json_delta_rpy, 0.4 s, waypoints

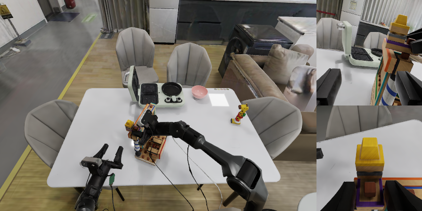R 344 150 276, 35 79 -50, 92 -40 1, 31. L 272 259 230, 96 -28 5, -29 -93 22, 60. Camera -74 79 875, 69 -4 -73, -3 -100 2

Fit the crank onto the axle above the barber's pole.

{"right": {"position": {"x": -6.0, "y": 5.4, "z": 4.7}, "rotation": {"roll": 1.5, "pitch": -0.1, "yaw": 0.6}, "grip": 0.21}, "left": {"position": {"x": -0.6, "y": 0.0, "z": 2.1}, "rotation": {"roll": 0.3, "pitch": -0.3, "yaw": 0.0}, "grip": 0.70}}
